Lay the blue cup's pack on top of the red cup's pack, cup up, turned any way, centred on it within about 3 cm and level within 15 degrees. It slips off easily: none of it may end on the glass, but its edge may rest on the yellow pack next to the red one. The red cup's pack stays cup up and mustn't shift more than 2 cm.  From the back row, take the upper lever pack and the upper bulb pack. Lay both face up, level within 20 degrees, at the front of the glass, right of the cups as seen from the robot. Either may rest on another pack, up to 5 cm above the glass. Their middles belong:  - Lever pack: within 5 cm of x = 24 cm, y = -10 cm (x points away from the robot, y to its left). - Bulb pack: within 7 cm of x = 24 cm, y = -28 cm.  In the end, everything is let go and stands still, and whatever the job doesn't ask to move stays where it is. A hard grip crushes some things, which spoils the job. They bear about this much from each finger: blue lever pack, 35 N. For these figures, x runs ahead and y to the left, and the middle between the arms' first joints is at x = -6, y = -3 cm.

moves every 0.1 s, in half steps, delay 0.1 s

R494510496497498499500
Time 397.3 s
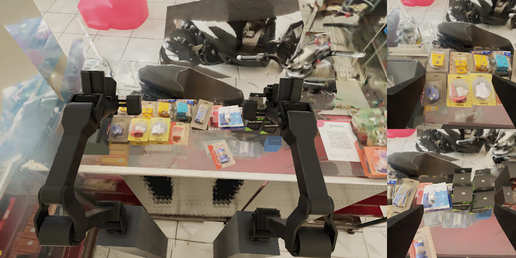C557 R564648371501568574600502496087 L438647375502567574600499498086

R488520492496496500500
R484526489496494500500
R484524489496494500500
R485522491495494498500
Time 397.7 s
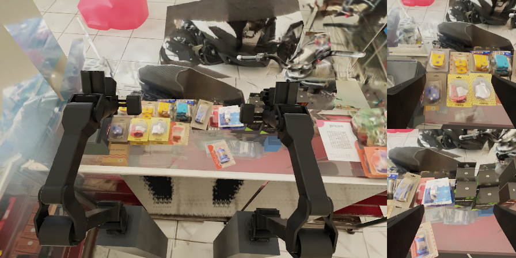C557 R562652369499570571600502499086 L438647375502567574600499498086

R489516494
R490516491497496499500
R487522490497496499500
R485524491495494498500
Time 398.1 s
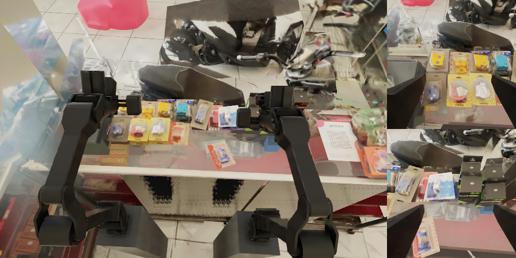C557 R559656367497572569600501503086 L438647375502567574600499498086

R485524491495494498500
R484522489496494500500
R484524489496494500500
R485522491495494498500
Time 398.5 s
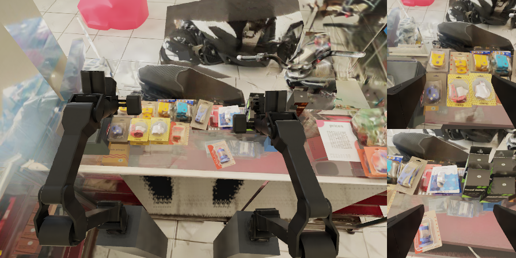C557 R556661365495574567600501507086 L438647375502567574600499498086

R489518494
R488518492497496499495
R487522490496496500495
R487522490496496500500
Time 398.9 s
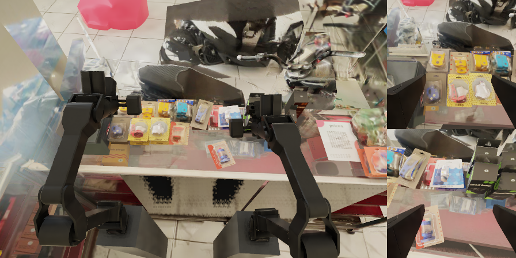C557 R554665364493576564599500510081 L438647375502567574600499498086

R485522491495496498500
R484524489497494497500
R484524489497494499500
R486526488496494500500
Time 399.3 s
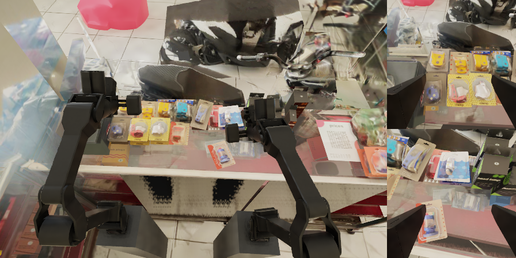C557 R551670362492578561599500514082 L438647375502567574600499498086

R489516494
R489516494497496499500
R486520493495494498500
R484524489495494498500
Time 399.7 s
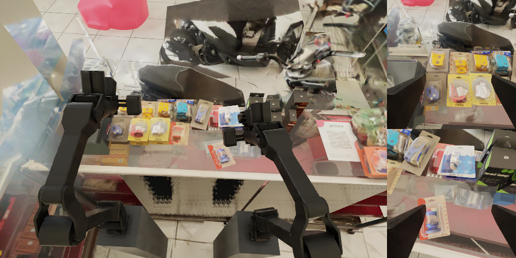C557 R548673360490580559599500517082 L438647375502567574600499498086

R484524489495494498500
R484526489495496498500
R485524491496494500500
R485526491496494500500
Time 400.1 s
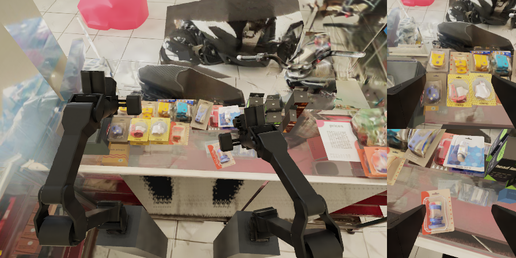C557 R545678358489582556598499521082 L438647375502567574600499498086

R491518493
R488518492496496500500
R488522492495496498500
R485524491495494498500
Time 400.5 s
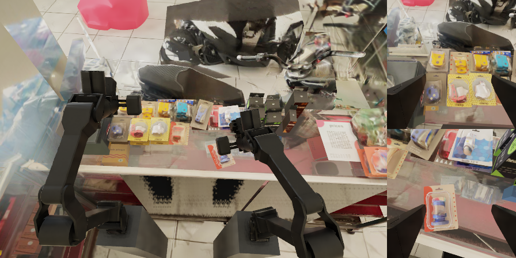C557 R543682356487584553597500524082 L438647375502567574600499498086

R487524490495496498500
R488520492496496500500
R488518492497496499500
R489516494497496499500
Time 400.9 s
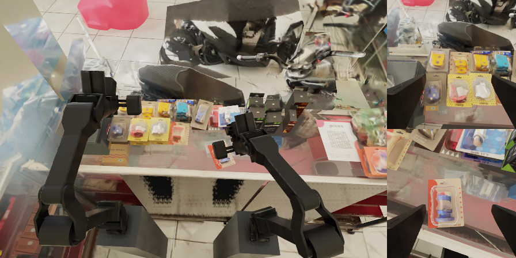C557 R540687354486586550596500528082 L438647375502567574600499498086

R491514495
R493514494497496499500
R494510496
R494510496
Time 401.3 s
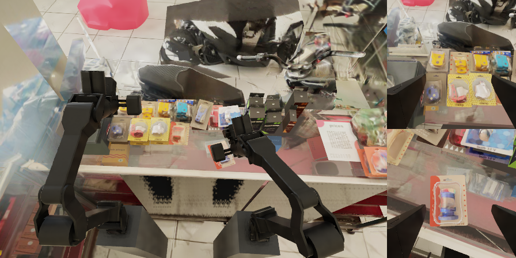C557 R538689353485587548595500530082 L438647375502567574600499498086

R494508496498498501500
R494510496
R495508498497498499500
R495508498
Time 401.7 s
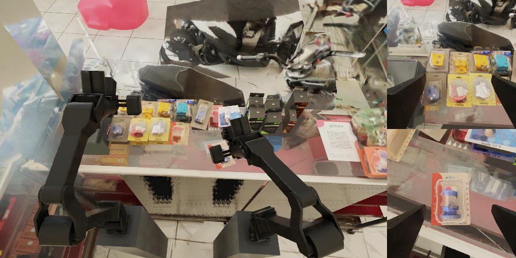C557 R537691352485587547595500531082 L438647375502567574600499498086

R495506498
R497506497498498501500
R497508497
R497508497
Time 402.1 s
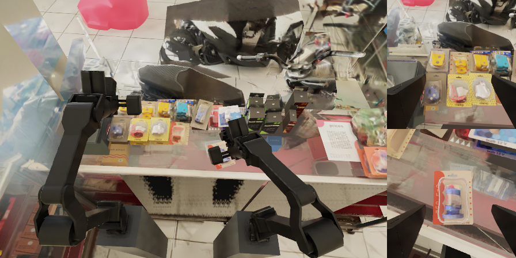C557 R537693352485588545595500532082 L438647375502567574600499498086

R494508496499498498500
R497508497
R495506498497498499500
R497508497
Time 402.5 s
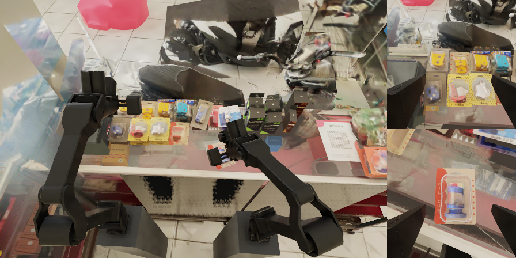C557 R535694351484588544594500534082 L438647375502567574600499498086

R497504497
hold
hold
hold
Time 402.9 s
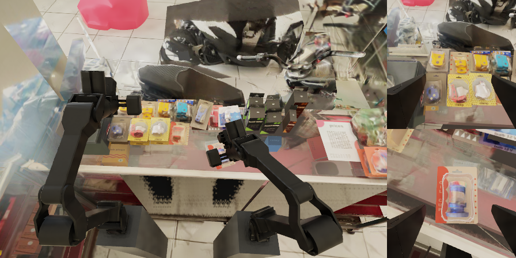C557 R535695351484589543594500534082 L438647375502567574600499498086

hold
R498510505490500498500
R497520508480500493500
R496526511475500491500
R495528509475502491500
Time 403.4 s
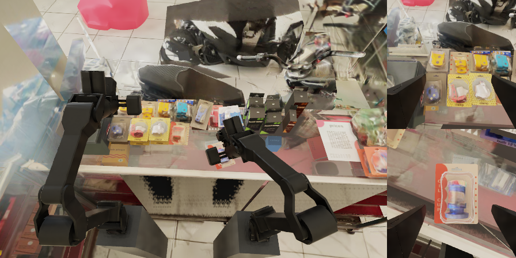C557 R535698352487593536594500534082 L438647375502567574600499498086

R496520506482502495500
R499520507492500497500
R498524510
R496528511
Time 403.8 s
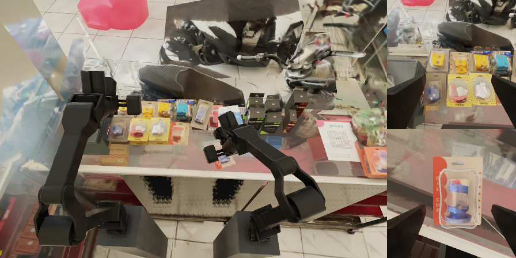C557 R534702353491596526594500533082 L438647375502567574600499498086

R497524508
R497524508
R497526508
R497530508
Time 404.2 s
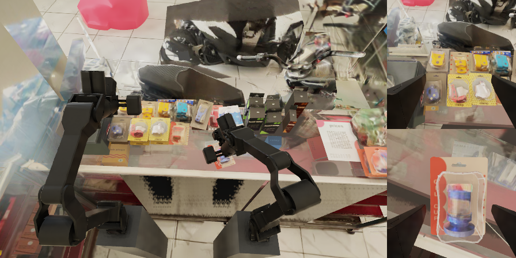C557 R534707355491596526594500533082 L438647375502567574600499498086

R498524505
R499510503498500501495
R500502500498500501495
R499500503500500500491
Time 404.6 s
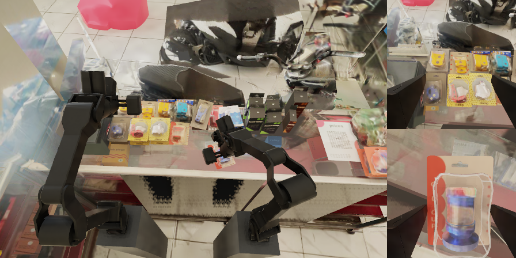C557 R533711355491596526594500533076 L438647375502567574600499498086

R498502501500500500491
R500500500500500500491
R500500500500500500491
R500500500500500500491
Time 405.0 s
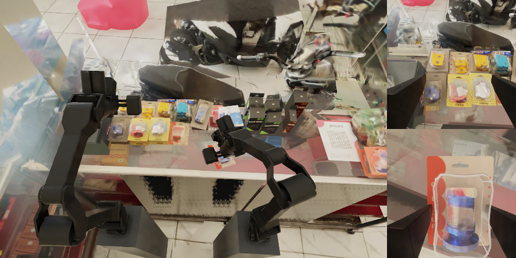C557 R533711356490596525594501533060 L438647375502567574600499498086

R500500500500500500491
R500500500500500500495
R500500500500500500491
R500500500500500500491
